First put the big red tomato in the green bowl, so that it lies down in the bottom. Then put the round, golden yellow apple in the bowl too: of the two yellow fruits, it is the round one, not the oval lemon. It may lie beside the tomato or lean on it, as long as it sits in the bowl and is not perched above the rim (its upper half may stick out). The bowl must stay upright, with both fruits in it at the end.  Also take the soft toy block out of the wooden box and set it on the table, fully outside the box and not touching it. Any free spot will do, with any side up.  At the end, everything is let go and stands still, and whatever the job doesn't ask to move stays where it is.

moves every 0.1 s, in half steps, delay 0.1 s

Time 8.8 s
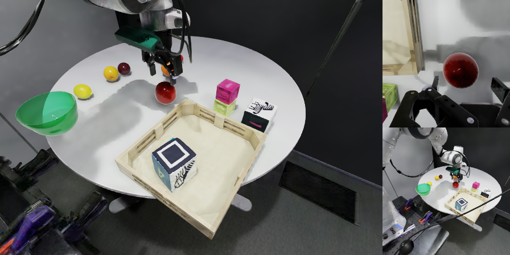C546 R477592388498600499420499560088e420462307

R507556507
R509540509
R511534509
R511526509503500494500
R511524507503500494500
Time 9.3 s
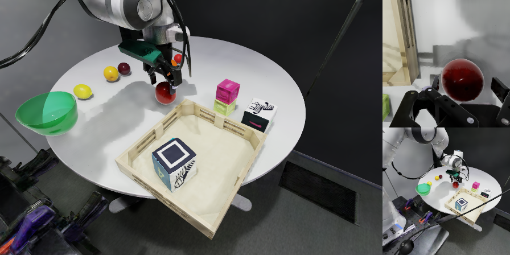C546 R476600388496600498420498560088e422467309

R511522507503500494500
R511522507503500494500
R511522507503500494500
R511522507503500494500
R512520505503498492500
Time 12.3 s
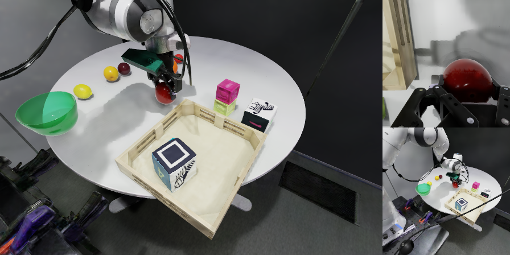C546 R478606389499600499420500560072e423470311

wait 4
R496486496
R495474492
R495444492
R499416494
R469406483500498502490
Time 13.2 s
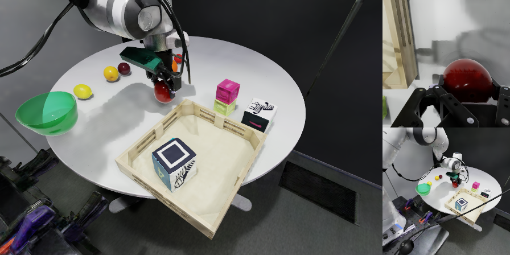C546 R477603389500600500420500560072e422468310

R439406466
R412424454498496504490
R398442447498496504490
R398454447498496504490
R423466459
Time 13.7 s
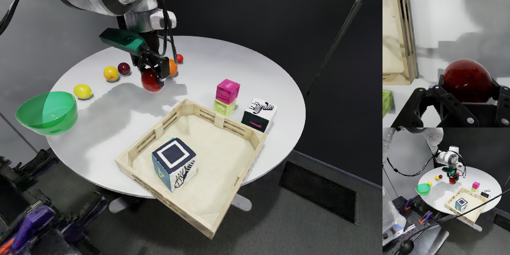C546 R467590385500600499418500558072e415456304

R429468462500496502490
R427470463502496500490
R419468463502494500490
R434472472
R432470472502496500490
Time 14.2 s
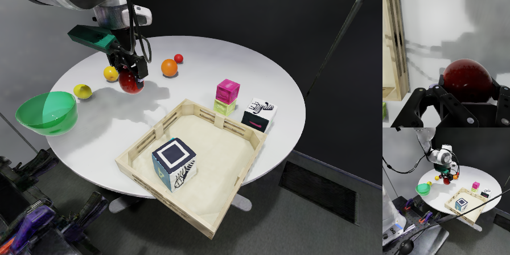C546 R452587377499600498416500555072e407447299

R430468470504496500490
R421468467504494500490
R436472474
R432470474502496500490
R428470472502496500490
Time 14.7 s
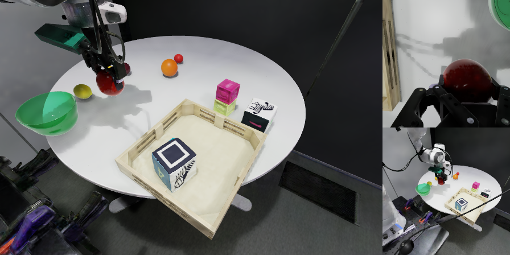C546 R439584371499600498414500551072e400440293

R420470471504494500490
R434472478
R432472476504496500490
R428472476504496500490
R420474473
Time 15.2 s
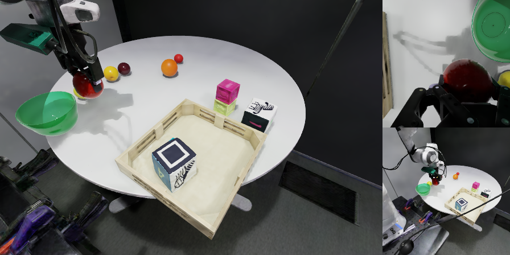C546 R426582364500600498412501548072e394436287

R433476480504498502490
R432476480504496502490
R428476480
R424478479504496500490
R424480479504496500490
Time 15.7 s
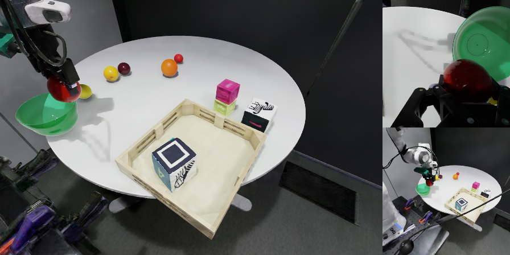C546 R412581358499600497410501545072e387432282

R431482482
R443484487
R460484494
R468488501506500501490
R471490506
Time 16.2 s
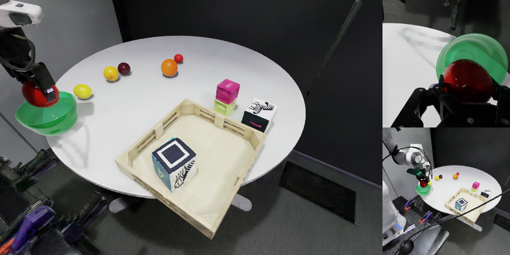C546 R400581352500600497409501542072e381430277

R473492508
R475492510
R477492510
R483490515
R487492515
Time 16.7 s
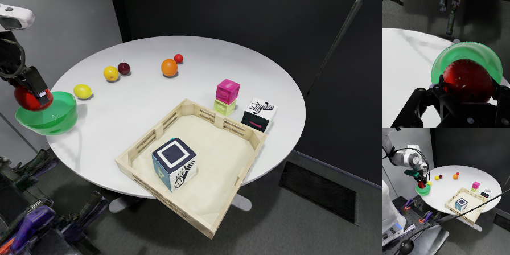C546 R397582350500600498409501542072e380430276

R486496517
R488496517
R490496519
R492494521
R492492523
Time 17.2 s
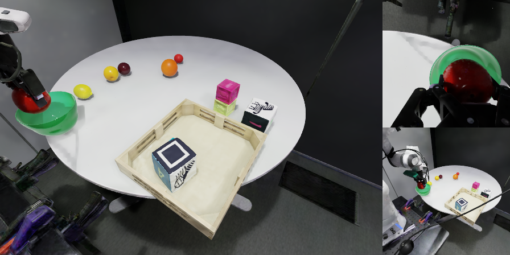C546 R395583349500600498409501542072e380430276

R494492524
R494492524
R494492522
R496494518
R499496512
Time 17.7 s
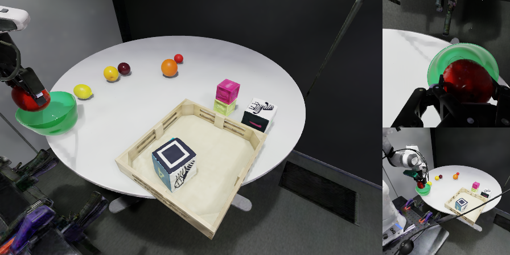C546 R395582351500600500409500542072e380430276

R499500506
hold
hold
R500504496
R500502496
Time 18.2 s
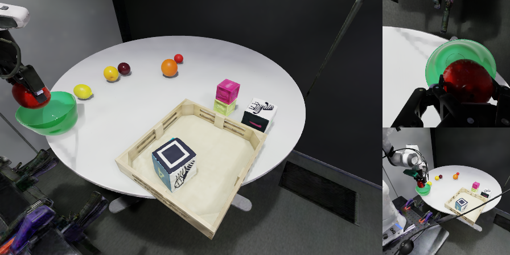C546 R394581352500600500410499543072e380430276

R502502498
hold
hold
hold
hold
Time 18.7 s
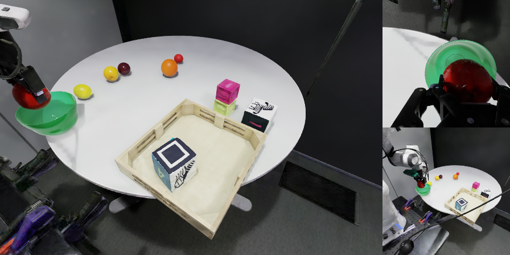C546 R394582352499600500410499543072e380430277

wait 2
R500510500
R500522502
R500546502
R501566506
R503558508
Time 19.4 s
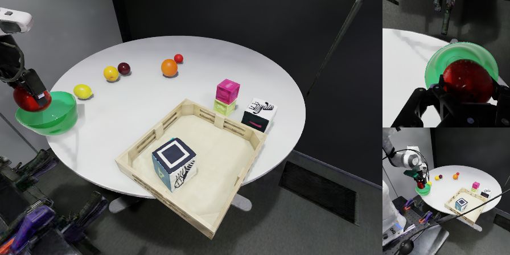C546 R394585351499600498409500542072e381431279

R503560508
R503556510
R503552510
R499542510
R495536510
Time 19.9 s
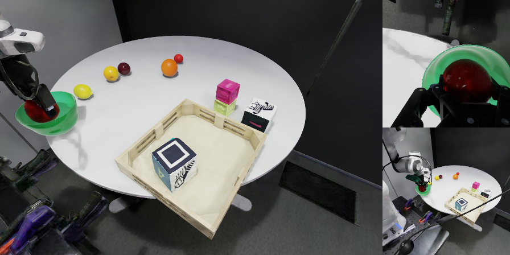C546 R395594351499600498409500542072e388435288

R495530512
R495526512
R495526510
R495522508
R495522508
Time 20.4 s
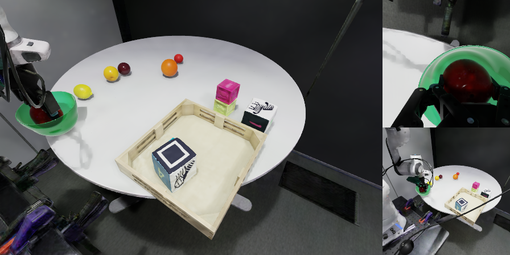C546 R395599351498600497409500542072e390438294

R495522508
R495518508
R493512507
R493508507
R495504506504500498514
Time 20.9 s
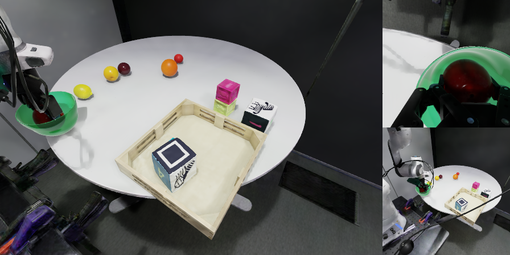C546 R395602351498600497409500542072e391440297

R495502506504500498509
R495502506504500498509
R496502504
R496502502
hold
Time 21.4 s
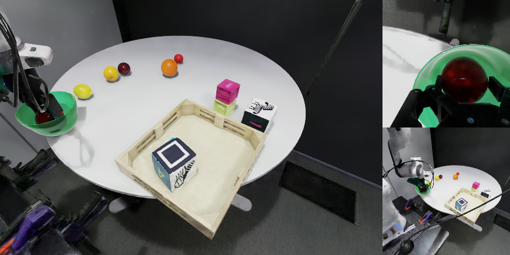C546 R395602353499600499409500542081e391440297

hold
hold
R500500496
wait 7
R500484496
R499472492
R505450508
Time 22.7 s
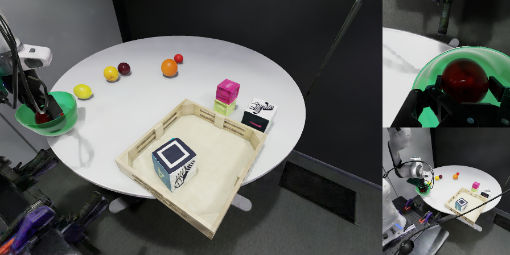C546 R394603352499600499409499542081e391440297

R512432525
R522434548498496500500
R530442569498492500500
R531454583496492500500
R522472564496492502500
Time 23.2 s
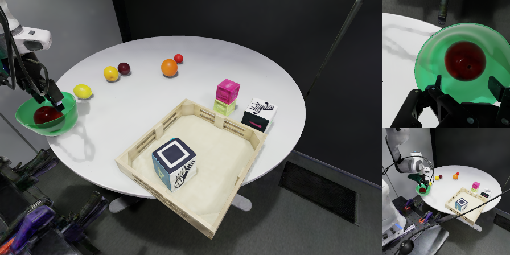C546 R397594360500600502409500541081e390437292

R520482568494492503508
R518492574493492505508
R522494586493490505506
R517498576493492505500
R519502580493490505500
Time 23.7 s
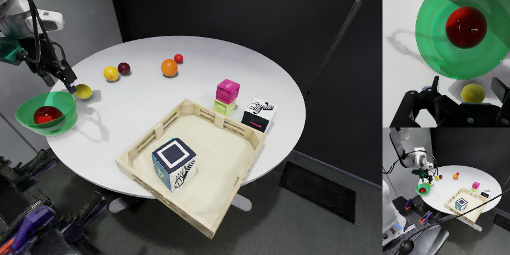C546 R402589373502600502408501538088e391439295

R521502584493490505500
R524502594493488505500
R519502580495490506500
R519504582495490506500
R521506584493490505500
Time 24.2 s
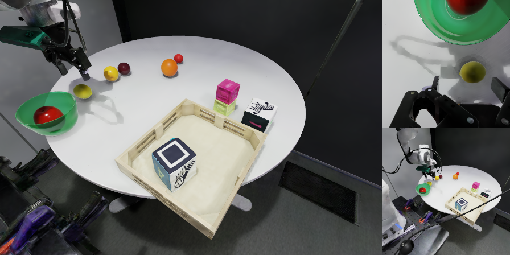C546 R407588387502600502406501534088e395444301

R524506594493488505500
R519506582493488505500
R519508584493488505500
R518510588493488505500
R520510596494488503500
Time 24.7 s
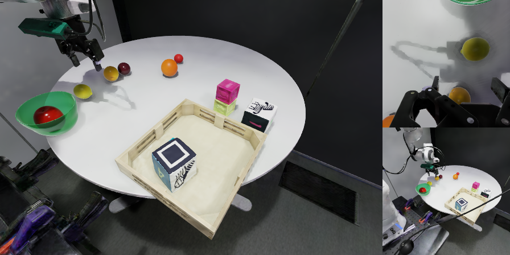C546 R412587401501600502405501530088e398450308

R520512596496488504500
R518516588496490504500
R518518574494490503500
R515516558494492503500
R512518547494492503500
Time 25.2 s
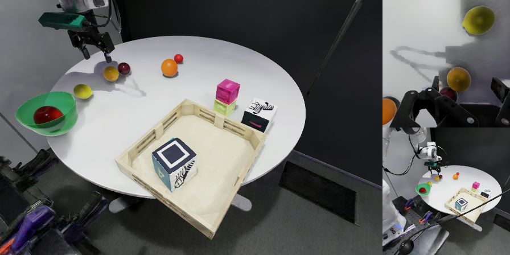C546 R416588416501600502404500527088e401458315

R509518539494494503500
R507518533494494503500
R507518529496494502500
R506516525496494502500
R505518516496494502500
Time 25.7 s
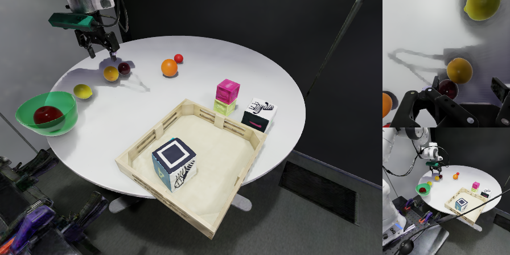C546 R418590422500600501403500526088e402464319

R503522510494494501500
R501522506494494503500
R501516506494494503500
R502510504494496503500
R502506504496496502500
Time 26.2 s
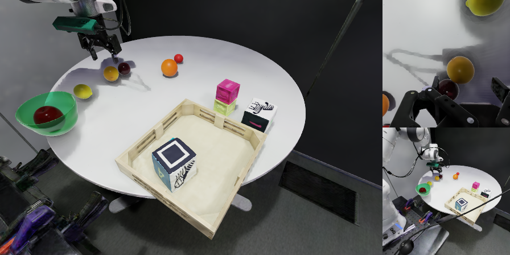C546 R418593423500600501403500525088e403467321

R500504502496496502500
R500504502496496502500
R498504502496496502500
R498504502
hold
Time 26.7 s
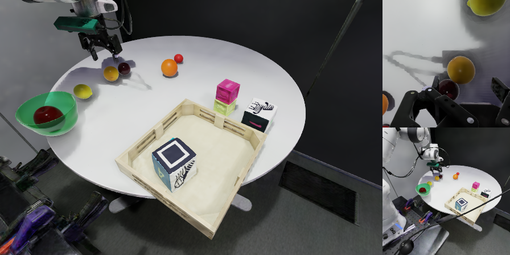C546 R418593423500600500403500524088e403468322

hold
hold
hold
hold
hold
R500510500
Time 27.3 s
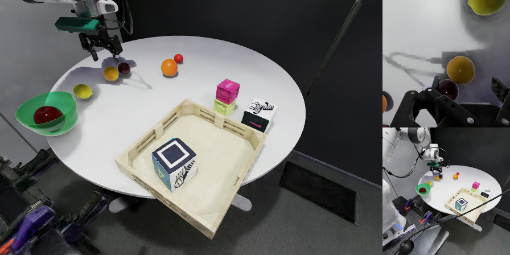C546 R418594424500600499403500523088e403469322

R502522500
R502540502
R502550504
R501554508
R501540510
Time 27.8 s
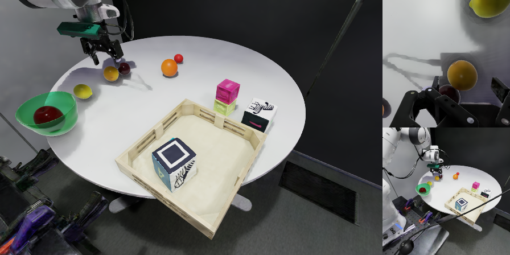C546 R418599422499600497403500524088e403471323

R503534514
R503526514
R503524514
R503524512
R503522512
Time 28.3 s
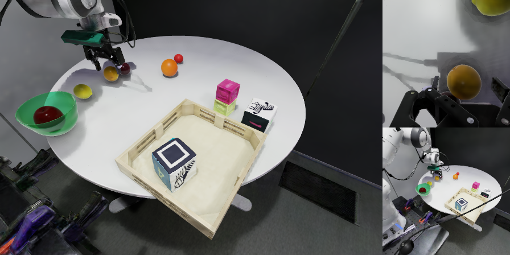C546 R418604422499600497403500524088e403474325

R503522512
R505522512
R505520512
R505514510
R503510510
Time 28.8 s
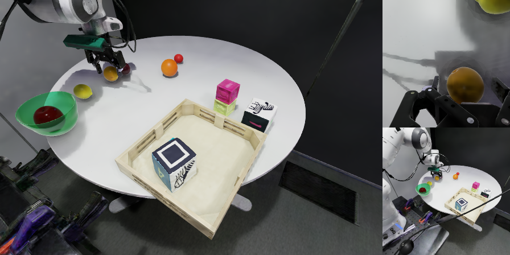C546 R418608422499600497403499524088e404476326

R503506510
R503504510
R503504510
R503504508
R504504504
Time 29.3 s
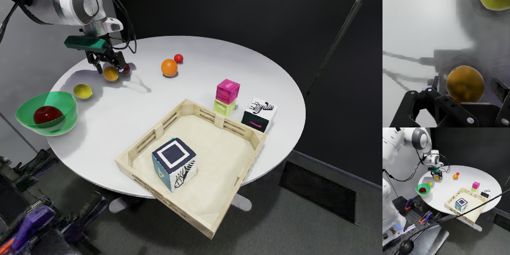C546 R418608423499600498403499524088e404477326

hold
hold
hold
hold
hold
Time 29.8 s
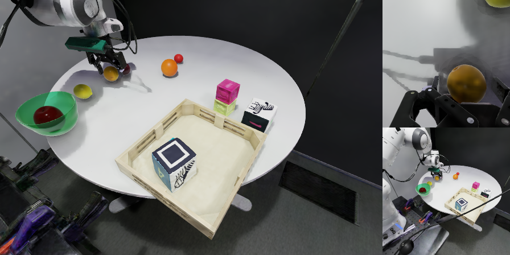C546 R418609424499600499403500523088e404477327

R500498498500502500460
R500498498500502500460
R500498498500502500460
R500498498500502500460
R500498498500502500460
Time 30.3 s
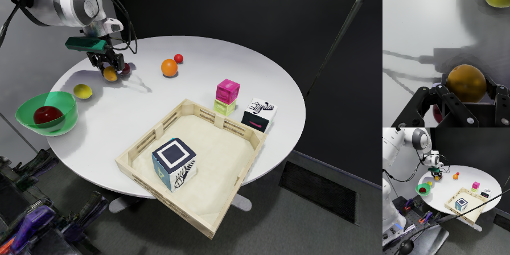C546 R419609424500600499403500523061e404477327

R498500498500500500460
R498500498500500500460
R498500496500500500460
R498500496500500500460
hold
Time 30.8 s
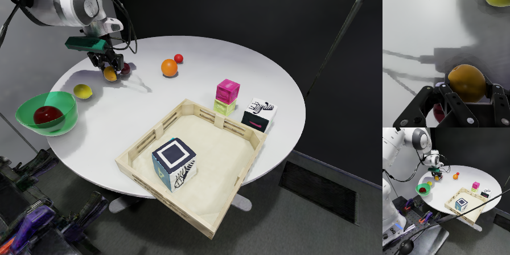C546 R419609424500600499403500523056e404477326

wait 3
R495490490
R492482481
R492454481
R493426485
R492398473500502502490
R486382455
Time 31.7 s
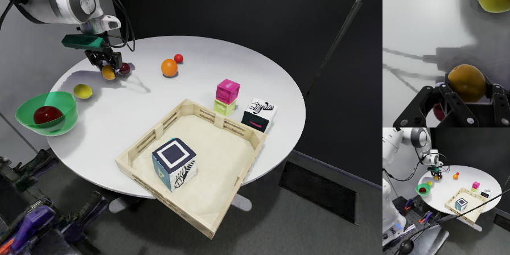C546 R418605423500600500403500523056e403473324

R478396426496506504490
R470416405494508503490
R463434392494510503490
R469454415495508506490
R469460417497510506490
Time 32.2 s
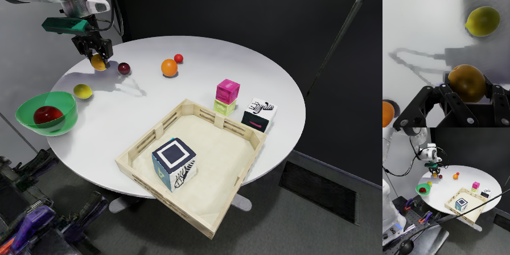C546 R416591412501600499403502526056e401459316

R469464417500510504490
R468464411502512504490
R472466431502508504490
R470464427502510504490
R471464423504510504490
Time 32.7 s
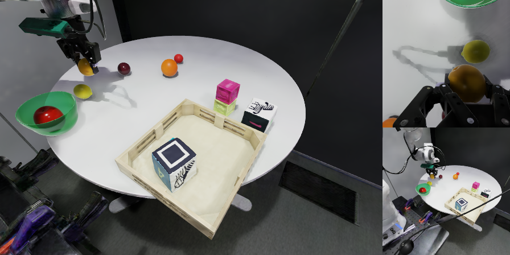C546 R411587398501600498405501531056e397449307

R468466413504512504490
R474468433502510502490
R472468429502510502490
R470470427502510502490
R470472429504508502490
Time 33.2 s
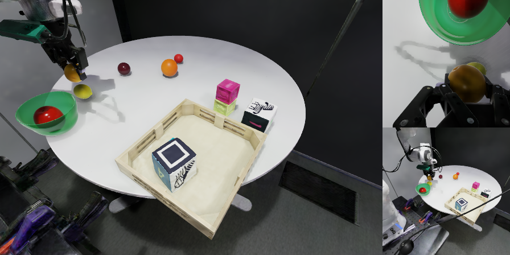C546 R407585384500600498407501536056e394442299

R474476431504508502490
R477476438504508502490
R480478448504508502490
R485478465504506502490
R486480475
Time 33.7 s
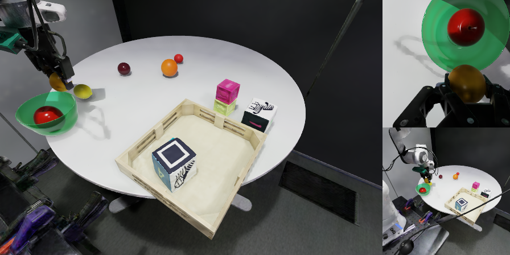C546 R403585371500600498408501540056e390437291

R487482483
R489484487
R489486489502504502490
R491486493
R492488497
